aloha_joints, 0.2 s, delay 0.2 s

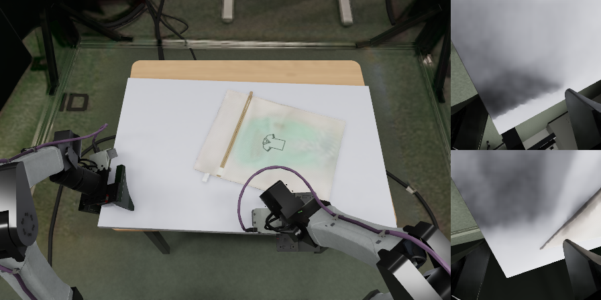R joints 38 93 39 -27 20 -54, 242 -228 28, 32 -17 -93, 95 3 32, 87. L joints 9 114 62 -44 29 11, 278 279 14, -1 -49 -87, 1 -87 49, 87. Camera 4 -4 893, 45 -1 -89, 0 -100 1
[0.164, 1.989, 1.081, -0.761, 0.509, 0.190, 1.00, 0.657, 1.619, 0.685, -0.479, 0.341, -0.937, 1.00]

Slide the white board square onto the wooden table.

[0.153, 1.903, 1.091, -0.803, 0.547, 0.139, 1.00, 0.656, 1.557, 0.672, -0.418, 0.333, -0.955, 1.00]
